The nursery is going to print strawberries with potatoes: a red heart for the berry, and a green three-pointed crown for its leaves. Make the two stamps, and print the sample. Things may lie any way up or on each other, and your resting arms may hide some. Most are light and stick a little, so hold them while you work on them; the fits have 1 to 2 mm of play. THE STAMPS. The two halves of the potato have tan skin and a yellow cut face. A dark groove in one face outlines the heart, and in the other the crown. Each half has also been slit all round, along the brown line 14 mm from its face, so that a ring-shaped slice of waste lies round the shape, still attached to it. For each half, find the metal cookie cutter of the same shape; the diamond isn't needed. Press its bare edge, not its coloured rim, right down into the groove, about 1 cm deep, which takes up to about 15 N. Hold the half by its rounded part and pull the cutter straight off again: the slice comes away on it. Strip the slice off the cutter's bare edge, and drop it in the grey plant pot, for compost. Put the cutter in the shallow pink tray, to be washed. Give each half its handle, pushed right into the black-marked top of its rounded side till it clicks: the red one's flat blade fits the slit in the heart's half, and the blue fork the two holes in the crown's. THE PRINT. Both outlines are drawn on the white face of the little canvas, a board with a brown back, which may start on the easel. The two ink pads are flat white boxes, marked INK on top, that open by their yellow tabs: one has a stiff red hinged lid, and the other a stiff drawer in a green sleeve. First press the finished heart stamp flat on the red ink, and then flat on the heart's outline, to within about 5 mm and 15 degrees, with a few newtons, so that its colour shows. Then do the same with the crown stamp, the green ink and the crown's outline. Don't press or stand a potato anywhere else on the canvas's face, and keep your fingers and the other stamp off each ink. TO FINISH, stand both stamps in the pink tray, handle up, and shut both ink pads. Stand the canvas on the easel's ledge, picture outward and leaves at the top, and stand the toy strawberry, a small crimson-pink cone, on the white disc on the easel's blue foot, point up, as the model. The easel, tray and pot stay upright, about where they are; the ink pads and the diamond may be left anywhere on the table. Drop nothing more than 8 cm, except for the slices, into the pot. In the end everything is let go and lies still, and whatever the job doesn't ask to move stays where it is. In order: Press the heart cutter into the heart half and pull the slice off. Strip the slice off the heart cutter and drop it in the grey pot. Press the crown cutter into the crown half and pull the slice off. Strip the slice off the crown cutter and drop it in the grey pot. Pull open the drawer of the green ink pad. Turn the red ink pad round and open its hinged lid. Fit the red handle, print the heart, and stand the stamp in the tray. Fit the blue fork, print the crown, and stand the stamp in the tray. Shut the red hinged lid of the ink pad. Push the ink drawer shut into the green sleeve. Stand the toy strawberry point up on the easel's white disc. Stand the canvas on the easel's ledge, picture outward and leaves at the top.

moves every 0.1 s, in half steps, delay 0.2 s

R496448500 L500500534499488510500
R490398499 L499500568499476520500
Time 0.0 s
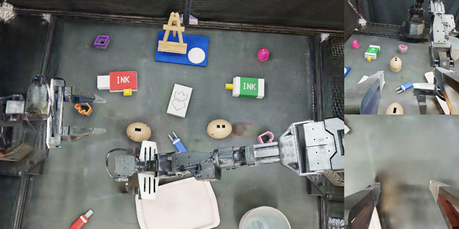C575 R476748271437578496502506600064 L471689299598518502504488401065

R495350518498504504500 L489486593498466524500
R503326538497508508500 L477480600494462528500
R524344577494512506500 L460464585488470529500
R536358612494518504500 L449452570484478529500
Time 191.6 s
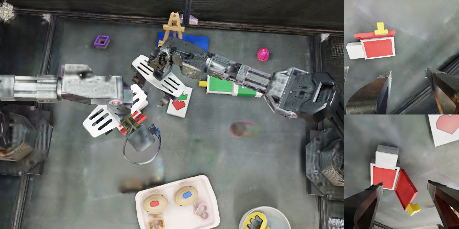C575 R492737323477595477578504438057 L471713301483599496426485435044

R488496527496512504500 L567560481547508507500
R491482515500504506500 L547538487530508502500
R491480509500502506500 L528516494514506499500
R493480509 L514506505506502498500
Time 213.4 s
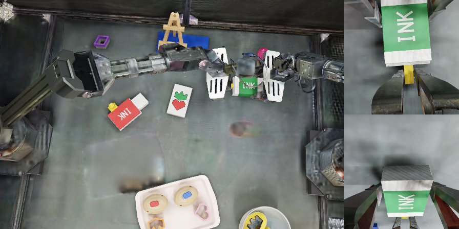C575 R571755338474597502493500400056 L554755339550587496491501400012

R500496500500500500508 L489508509498498502512
R498496502 L487508515
R498496502 L483510517500496504500
R498494502 L483510519500496506500
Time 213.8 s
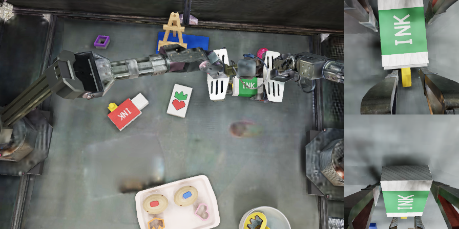C575 R571755338474597502494501400064 L554754338550586496491501400026

R498496504 L485508515
R497472508 L471462510500498502500
R493450511502502502500 L458416505500500498500
R501432508 L470422504
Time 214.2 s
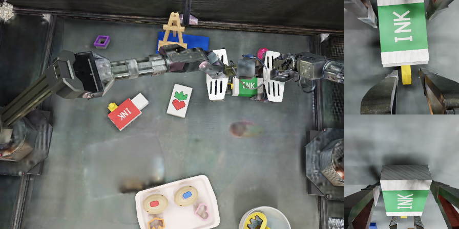C575 R571755338474597502494501400064 L553755338549587496491501400026

R510428501500498500500 L486458503
R518428527500494500500 L494496500
R524430556500492500500 L496504500
R532448584502488500500
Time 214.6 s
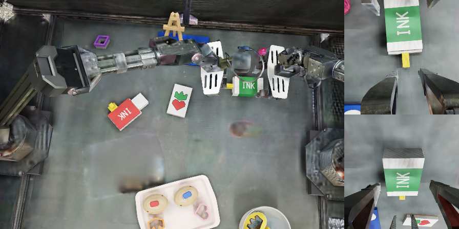C575 R571744338474597502495500400064 L549744339550586496491501400026

R537466594502484498500
R541492595500486500493
R542512589498486500493
R544528581500488500495
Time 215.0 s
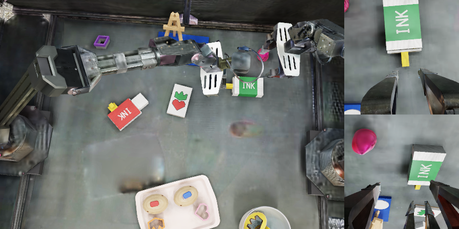C575 R576735351474597500504501400063 L548745339550587496491501400026

R543538573500490502500
R527526548
R514510527
R503502512
